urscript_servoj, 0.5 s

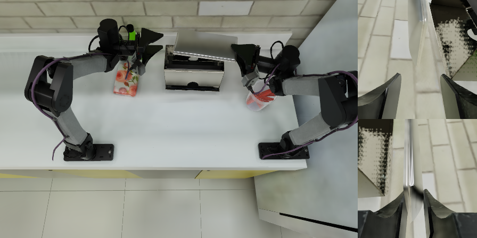R joints 14 93 32 64 -61 -83, 351 -179 209, 26 96 3, 6 -5 100, 20. L joints -21 106 60 32 68 94, 392 99 206, 1 -100 -9, -15 8 -98, 52. Camera -158 25 878, 33 0 -94, -1 -100 -1
servoj([0.2425, 1.6180, 0.5633, 1.1153, -1.0601, -1.4523]) # right
rq_move(197) # right
servoj([-0.3599, 1.8466, 1.0510, 0.5603, 1.1883, 1.6372]) # left
rq_move(103) # left

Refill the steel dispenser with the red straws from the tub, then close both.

servoj([0.2175, 1.6702, 0.6194, 1.2419, -1.2174, -1.3625]) # right
rq_move(255) # right
servoj([-0.3719, 1.8287, 0.9175, 0.9334, 1.2480, 1.5193]) # left
rq_move(102) # left
